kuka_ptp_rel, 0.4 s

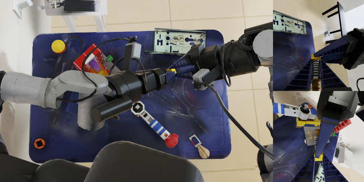R joints -59 -38 38 -59 -110 85 142, 393 -37 220, -32 76 -57, 61 62 49, 20. L joints -47 51 -63 -128 14 52 -28, 384 -29 221, 60 -55 -58, 9 -67 73, 20. Camera 138 -1 1166, 18 5 -98, 28 -96 0

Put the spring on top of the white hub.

R: GRIP(31.6)
L: PTP_REL {A1 0.05, A2 0.22, A3 0.01, A4 -0.09, A5 0.02, A6 -0.14, A7 -0.02}
L: GRIP(0.0)
